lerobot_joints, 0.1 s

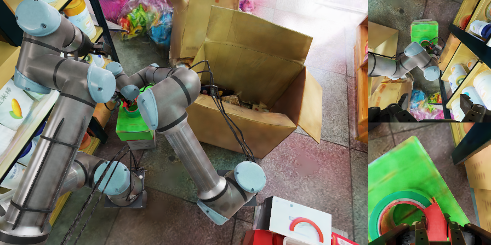R joints 128 -36 75 -129 -90 71, 505 316 319, 0 0 -100, 54 84 0, 32. L joints 72 -127 111 -104 -81 -15, 378 309 848, 52 0 -86, 2 100 1, 88. Camera -188 13 1421, 46 -3 -89, -1 -100 2
{"right_j1.pos": 128.0, "right_j2.pos": -36.2, "right_j3.pos": 75.4, "right_j4.pos": -129.1, "right_j5.pos": -90.1, "right_j6.pos": 70.8, "right_grip.pos": 37, "left_j1.pos": 71.7, "left_j2.pos": -126.7, "left_j3.pos": 111.2, "left_j4.pos": -104.1, "left_j5.pos": -80.7, "left_j6.pos": -14.6, "left_grip.pos": 100}

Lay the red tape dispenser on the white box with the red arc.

{"right_j1.pos": 128.0, "right_j2.pos": -36.6, "right_j3.pos": 75.7, "right_j4.pos": -129.0, "right_j5.pos": -90.1, "right_j6.pos": 70.8, "right_grip.pos": 0, "left_j1.pos": 71.7, "left_j2.pos": -126.7, "left_j3.pos": 111.2, "left_j4.pos": -104.1, "left_j5.pos": -80.7, "left_j6.pos": -14.6, "left_grip.pos": 100}
